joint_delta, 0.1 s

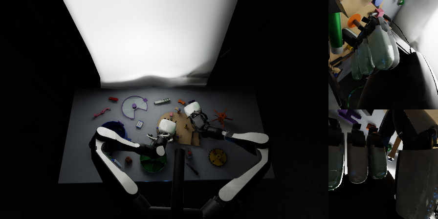R joints -32 -77 65 81 37 -147, 472 -102 15, -7 41 -91, -97 -26 -4, 0, tips 44 82 60, 46 62 67, 19 76 -1, 32 72 -13, 47 73 -29. L joints 43 -81 46 114 68 -53, 364 25 28, 10 -38 -92, 97 -15 17, 17, tips 15 -92 65, 20 -51 71, 9 -76 -4, 27 -74 -14, 44 -77 -30. Camera -31 42 1209, 42 2 -91, 5 -100 0

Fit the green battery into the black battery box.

R488498499510493504500t500500500i500500500 L501504501507503493491t500500500
